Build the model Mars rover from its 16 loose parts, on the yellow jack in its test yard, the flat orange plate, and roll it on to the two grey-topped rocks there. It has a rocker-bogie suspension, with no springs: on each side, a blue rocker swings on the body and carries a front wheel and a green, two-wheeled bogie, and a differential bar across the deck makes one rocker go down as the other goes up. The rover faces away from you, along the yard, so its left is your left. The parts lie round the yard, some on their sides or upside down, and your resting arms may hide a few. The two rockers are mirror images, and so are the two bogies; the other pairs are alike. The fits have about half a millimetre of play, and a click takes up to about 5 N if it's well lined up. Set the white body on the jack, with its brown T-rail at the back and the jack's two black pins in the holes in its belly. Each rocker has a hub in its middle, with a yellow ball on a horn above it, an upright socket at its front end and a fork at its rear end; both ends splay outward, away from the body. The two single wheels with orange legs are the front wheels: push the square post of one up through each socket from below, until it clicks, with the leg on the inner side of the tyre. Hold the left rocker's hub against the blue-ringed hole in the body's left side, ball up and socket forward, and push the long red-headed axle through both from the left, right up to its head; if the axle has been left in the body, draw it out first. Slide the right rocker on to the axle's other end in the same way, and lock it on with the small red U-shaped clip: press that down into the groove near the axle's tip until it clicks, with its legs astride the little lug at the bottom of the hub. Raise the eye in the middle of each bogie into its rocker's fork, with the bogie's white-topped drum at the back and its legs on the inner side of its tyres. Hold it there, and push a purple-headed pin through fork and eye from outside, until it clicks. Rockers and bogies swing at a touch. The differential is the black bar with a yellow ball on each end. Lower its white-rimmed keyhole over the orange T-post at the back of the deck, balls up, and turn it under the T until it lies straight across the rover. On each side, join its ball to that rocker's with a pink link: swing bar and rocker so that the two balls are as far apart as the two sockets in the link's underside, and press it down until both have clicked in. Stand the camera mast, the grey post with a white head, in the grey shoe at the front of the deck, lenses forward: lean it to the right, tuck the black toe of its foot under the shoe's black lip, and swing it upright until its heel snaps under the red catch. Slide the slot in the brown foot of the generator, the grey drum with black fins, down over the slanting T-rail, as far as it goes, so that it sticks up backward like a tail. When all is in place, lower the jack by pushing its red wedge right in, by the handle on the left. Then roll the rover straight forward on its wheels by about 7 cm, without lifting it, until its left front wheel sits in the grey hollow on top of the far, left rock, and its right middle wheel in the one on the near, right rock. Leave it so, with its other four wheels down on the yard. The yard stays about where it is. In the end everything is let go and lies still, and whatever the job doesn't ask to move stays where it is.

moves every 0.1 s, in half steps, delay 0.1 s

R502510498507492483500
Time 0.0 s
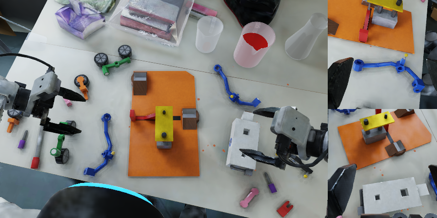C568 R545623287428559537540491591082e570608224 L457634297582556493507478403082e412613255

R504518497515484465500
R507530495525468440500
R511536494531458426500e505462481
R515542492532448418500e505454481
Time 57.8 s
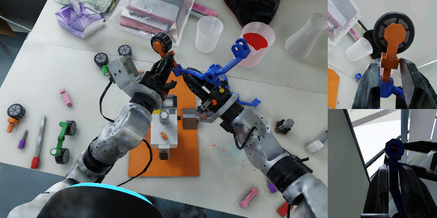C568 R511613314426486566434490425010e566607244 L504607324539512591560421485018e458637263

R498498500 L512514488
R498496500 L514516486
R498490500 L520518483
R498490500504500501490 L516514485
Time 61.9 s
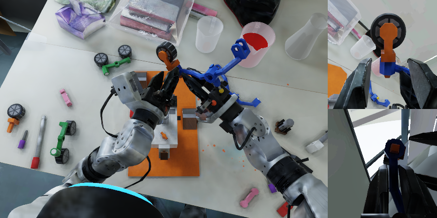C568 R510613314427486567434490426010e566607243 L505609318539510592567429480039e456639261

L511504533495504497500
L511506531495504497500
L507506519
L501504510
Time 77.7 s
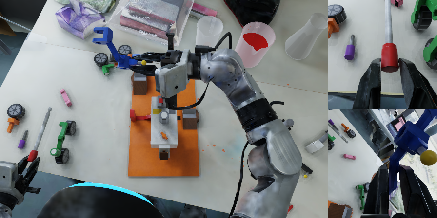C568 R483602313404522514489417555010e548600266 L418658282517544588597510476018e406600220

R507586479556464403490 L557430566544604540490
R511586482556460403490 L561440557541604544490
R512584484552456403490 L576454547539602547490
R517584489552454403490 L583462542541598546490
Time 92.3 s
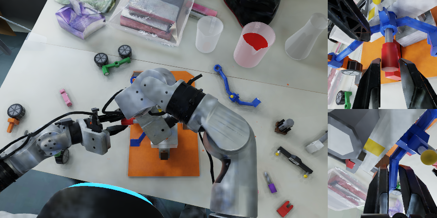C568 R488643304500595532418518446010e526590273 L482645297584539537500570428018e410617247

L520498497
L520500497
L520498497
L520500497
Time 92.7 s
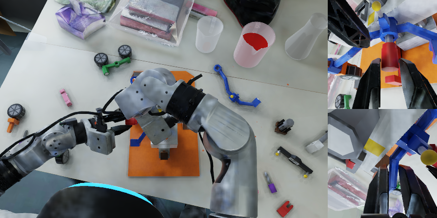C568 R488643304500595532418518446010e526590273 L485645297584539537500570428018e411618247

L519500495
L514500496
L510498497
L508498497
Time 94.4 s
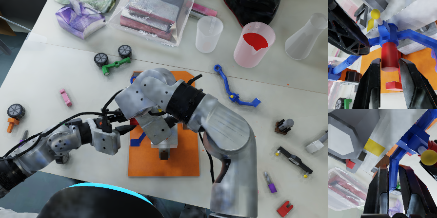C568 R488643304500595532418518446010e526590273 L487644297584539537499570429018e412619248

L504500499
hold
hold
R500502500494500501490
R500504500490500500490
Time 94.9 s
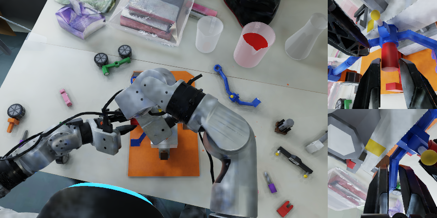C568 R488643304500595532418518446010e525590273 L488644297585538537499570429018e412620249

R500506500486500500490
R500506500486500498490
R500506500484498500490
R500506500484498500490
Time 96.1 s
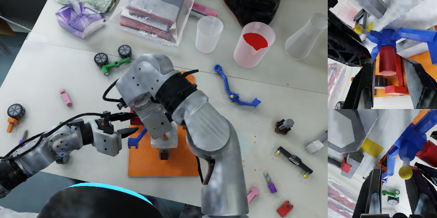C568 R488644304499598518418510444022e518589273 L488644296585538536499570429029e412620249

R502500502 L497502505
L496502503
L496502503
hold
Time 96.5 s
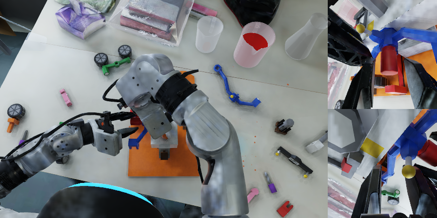C568 R488644304499598518418510444023e518589273 L488644296585538537500570429030e412620248

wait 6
R502482498 L483492493
R499462494500502502500 L465484485498500498500
R505448503500522514500 L437486495484490504510
R508446515498540529500 L425486509471480508510
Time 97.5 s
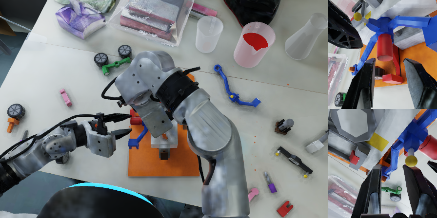C568 R489640305500598520416511446023e520588273 L483645295583541538499569428032e410615246

R527458534496568543500 L396498534454464515506
R539470547496586551500 L380508550440452519500
R554490550492598556500 L363512559436438518500
R556500548490602556500 L355516556434430516500
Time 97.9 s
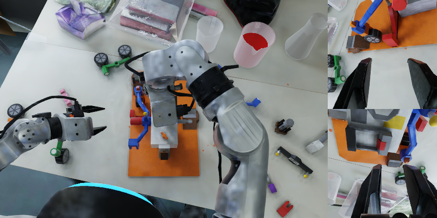C568 R496634312488597522401491486023e531587272 L464646301568561540509547412039e406603245

R559510546490602556500 L349518543439424511500
R563516545492604556500 L346520535443418509500
R566522547494604555500 L341524516446412506500
R566524547498606555500 L339526504448408506500
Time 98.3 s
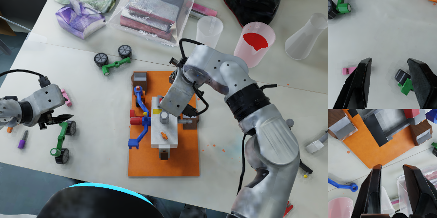C568 R509638320476593529419465547023e545594268 L440649309545580540545518413039e407596247

R568528546504606554500 L338528484450404505500
R574532546508608551500 L341528476454400505500
R575534543513610549500 L355528461460406506500
R577532543515610546500 L370526457465412507500
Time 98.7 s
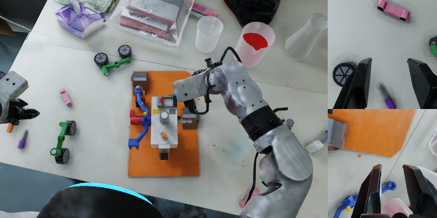C568 R523646328474585546476449582023e552602262 L413653310521591536585501447039e407597250

R580530536518612542500 L399518461473432508500
R580530534518610540500e481566493 L418514466481446507500
R570526524517598534500e473562496 L447510474487468506500
R568518522519590530500 L471504484493484505500
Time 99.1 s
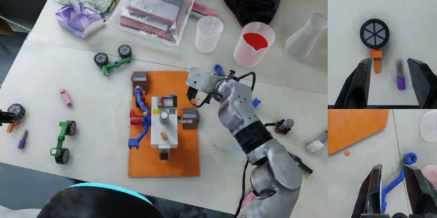C568 R536655334491577563542445573023e552612260 L397656306507596528598498482039e408599253

R567506516517572516500 L487502492497494505500
R544508508512554514500 L491500495
R525502504507530507500 L493498497
R512498502505514505500 L496496499
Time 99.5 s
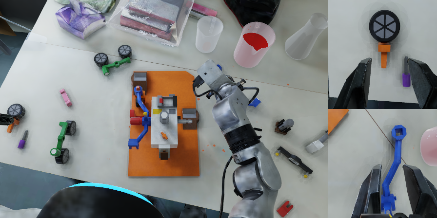C568 R546658336510572568571447546023e547619260 L395657305504596526599500486039e409599253

R504494501 L496498499
R497492505 L496498499
R497494505
R496494503
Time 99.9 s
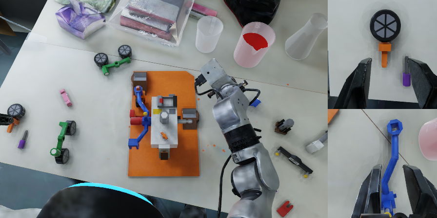C568 R547658336512572568574448542023e546620260 L395657305504596526599500486039e409599253

R496494503
R496496503
hold
hold
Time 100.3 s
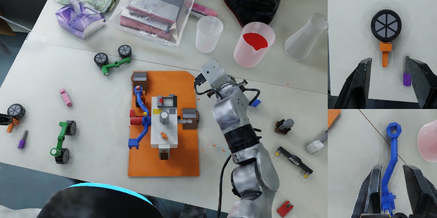C568 R547657336511571569574447542023e546620260 L394656305503596526599500486039e409599253

hold
R505514517502502498500 L499522506
R507526535505504495500 L498546512
R511534543505502495500 L496558515
R514532538 L494554511496500503500
R513522522 L495532507
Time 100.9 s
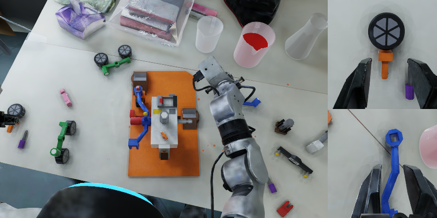C568 R547661342513570571575446539023e541619263 L395663307504596527599499487039e410603256

R509512509 L496516501
R506502501 L497506496
R498498502 L502504500
R496496503 L502504500
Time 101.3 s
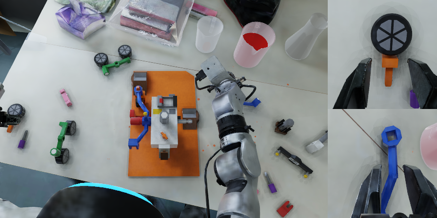C568 R549664343514569571575446538023e538617265 L394666308504596526599500488039e411605257

R496496503 L502506498
R496496503 L502504500
hold
hold
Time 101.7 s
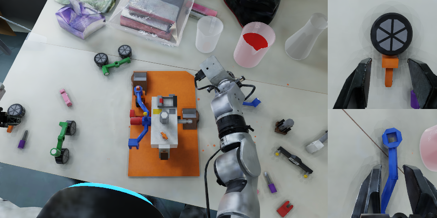C568 R548663343514569571574445539023e538617266 L394666307503597526599500487039e411605257

hold
hold
hold
R500500500500502500477 L502500502500500500467
R500500500500502500477 L500500500500500500467
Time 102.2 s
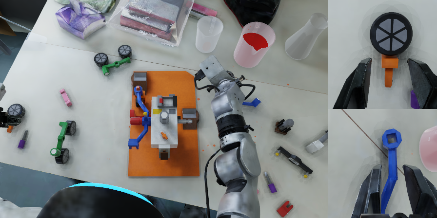C568 R548663343514569571574445539017e538617266 L394666307503597526599500487033e411606258

R500500500500500500489 L500500500500500500480
R500500500500500500490 L500500498500500500490
R500500500500500500490 L498500498500500500490
R500500500500500500490 L500500498500500500490
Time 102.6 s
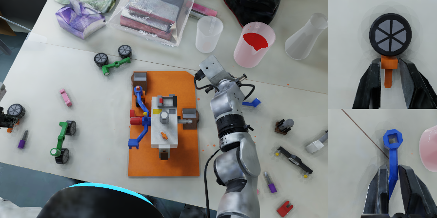C568 R548663343514569571574445539010e538617266 L394666308503597526599500487018e411606258

hold
hold
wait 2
R498482500500498500490
R498464500502496498490
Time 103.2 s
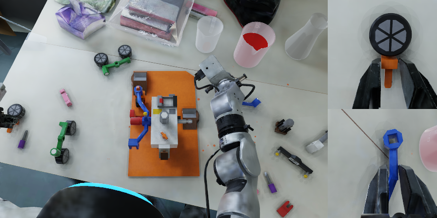C568 R548663343514569571574445539010e539617265 L394666307503597526599500486018e411606257

R489446494512474488490
R481442485519456477490
R464428475531434463490
R439418471540420458490
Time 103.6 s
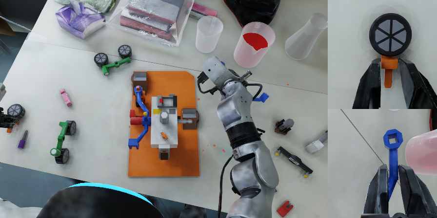C568 R548655342509563577561435546011e547618259 L394666307503597526599500487018e411606257

R431410458547414450490
R428406450550416446490
R427404444554420443490
R426408440556424441490
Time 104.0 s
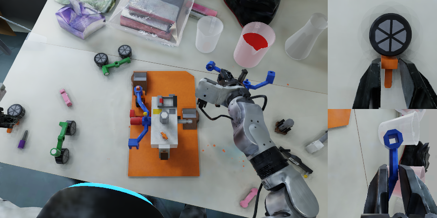C568 R538640334483542589513412545011e561615247 L394666307503597526599500487018e411606257

R430416436559428438490
R433424433561434436490
R435434433563438434490
R438440435565442434490
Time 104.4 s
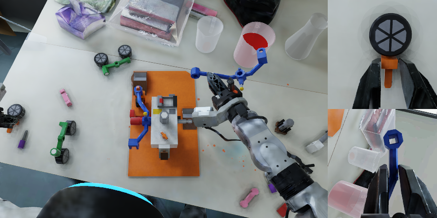C568 R525627322456523587465406507010e567608239 L394666307503597526599500487018e411606257

R440448434567446435490
R444452436567448437490
R451456445560454444490
R461462453553462450490
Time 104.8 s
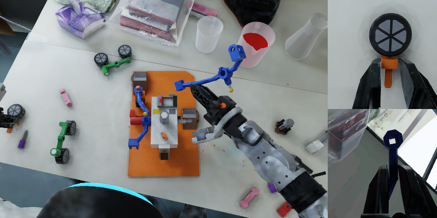C568 R514619309435512575440432458010e569602235 L394666307503597526599500487018e411606257

R471470466541472461490
R480478473532480471490
R494486487520490485490
R504490497511498494490
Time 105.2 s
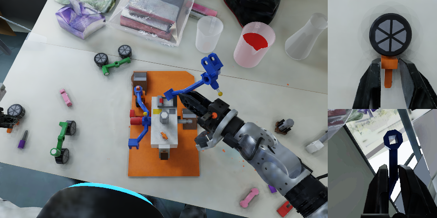C568 R508616302424512564438458434010e569599234 L394666307503597526599500487018e411606257

R509490505
R509492507
R509492507
R509492507
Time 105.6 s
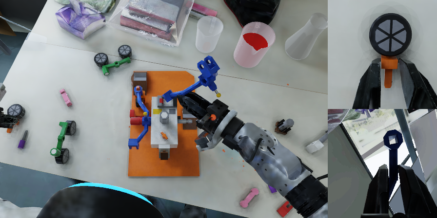C568 R508616302423512563438461432010e569599234 L394666307503597526599500487018e411606257

R509492507
R507494505
R505498503
hold
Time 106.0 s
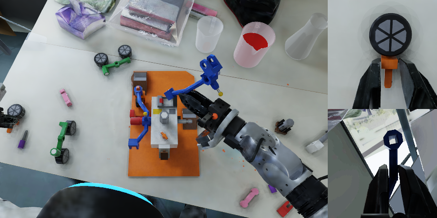C568 R509615302424511564437462432010e569599234 L394666307503597526599500487018e411605257

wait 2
L500478500
L502456500
L506420501
L513398506503502495490
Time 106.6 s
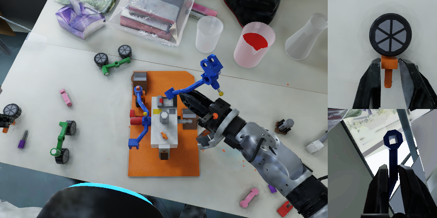C568 R509615302424511564437462432010e569599234 L393662307502597525599501487018e410603256

L545406517514506484490
L576430523520510473490
L619452537532516459490
L641454550541518451490
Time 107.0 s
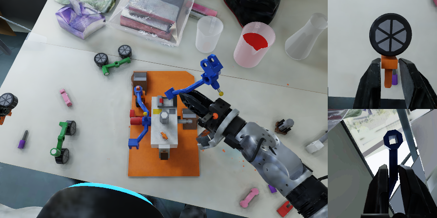C568 R509615302424511564437462432010e569599234 L401648308512594531599493484018e409596254

L656452555549518446490
L659440565554514445490
L663436558556508445490
L658430553557502447490
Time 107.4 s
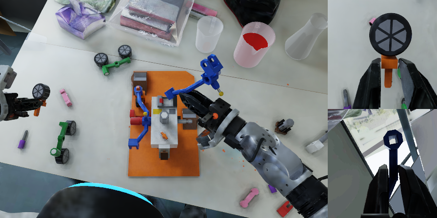C568 R509615302424511564437462432010e569599234 L425644314539579547592471473018e407601248

L654424543557494447490
L649420536554488445490
L643422525546480444490
L640420517538476444490e570622508
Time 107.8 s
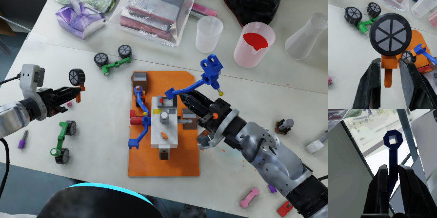C568 R509615302424511564437462432010e569599234 L451635320556548568581453466018e410616246

L639422507522474444490e593616524
L635424500510474446490
L627428495494476448490
L628430489486480448490
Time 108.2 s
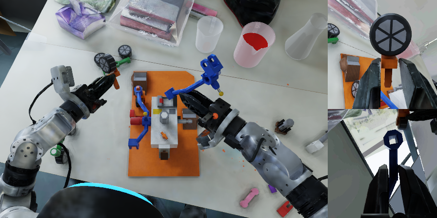C568 R509615302424511564437462432010e569599234 L474622323555520581567431472018e426635249

L613440485481484454490
L600450481480488461490
L573472475486494476490
L554486470494498487490
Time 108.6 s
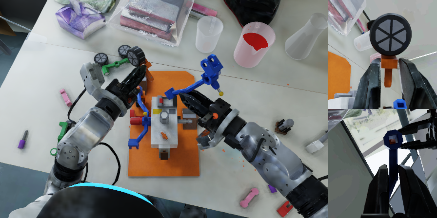C568 R509615302424511564437462432010e569599234 L491614322550516585548413488018e445641256

L531492475
L522488483503502495490
L515486490505504495490
L513486490503504495490
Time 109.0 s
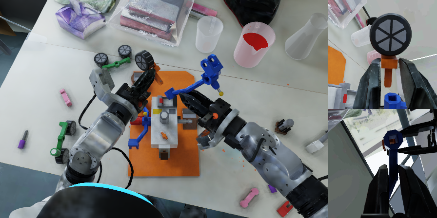C568 R509615302424511564437462432010e569599234 L495614320548518586547412492018e451642255

L513486490503504495490
L515486490503504495490
L511486492504504497490
L508490497
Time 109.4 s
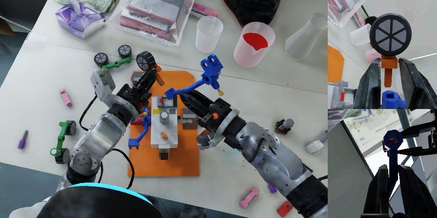C568 R509615302424511564437462432010e569599234 L496614319549517585546412491018e451642255

L504494497
hold
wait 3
L504504497
L509506493
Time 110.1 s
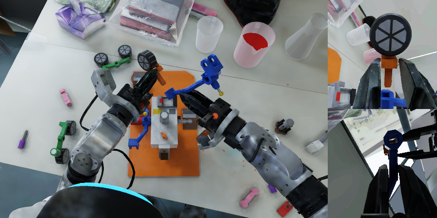C568 R509615302424511564437462432010e569599234 L497612318550515585546412489018e452642255

L511508490500502500490
L511508490
L505506493
L503504495
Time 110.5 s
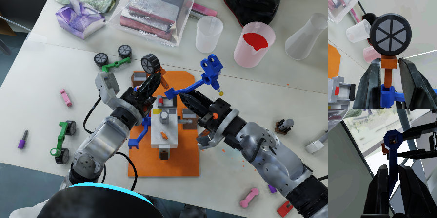C568 R509615302424511564437462432010e569599234 L499614317551516584545411489018e452643254

L503502495
L505504493
L505506491
L507506491
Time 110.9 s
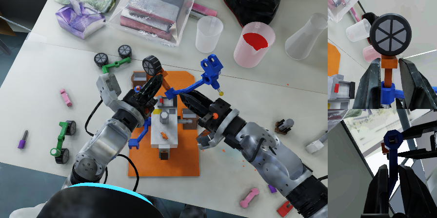C568 R509615302424511564437462432010e569599234 L499614316551516585545411489018e453643253

L505502493
L504500497
hold
hold
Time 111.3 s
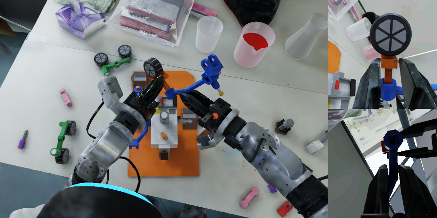C568 R509615303424511565437462432010e569599234 L500615315551516585545412489018e453644252

L505502493
L510506488
R500498502 L513508482
R500496502 L519508479
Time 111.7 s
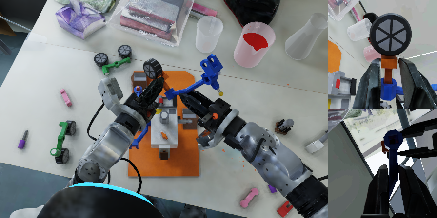C568 R509615302424511564437462432010e569599234 L500615315549516586545411490018e454644251

R500492502 L521508479
R501488504504502501490 L525508476502506500490
R499486506507502503490 L528508473500510502490
R497482507509502503490 L531508475500514502490
